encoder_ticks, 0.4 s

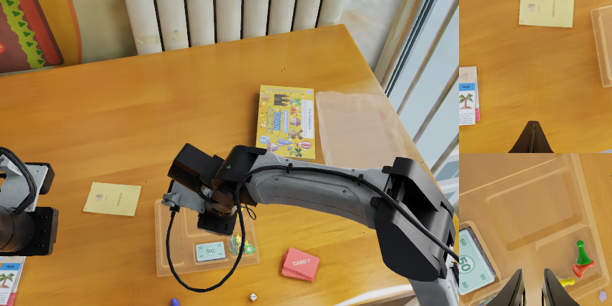R joints 48 122 98 -52 7 -17, 328 23 73, 25 11 -96, 88 -45 18, 15. L joints 3 78 79 -70 6 17, 295 304 221, 35 -9 -93, -27 -96 0, 0. Camera -34 85 835, 54 -14 -83, -25 -97 0
2596,3433,3163,1458,2126,1855,15,2079,2939,2946,1247,2122,2244,0

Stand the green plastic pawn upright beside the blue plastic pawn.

2553,3598,3450,1230,2156,1740,15,2079,2939,2946,1247,2122,2244,0
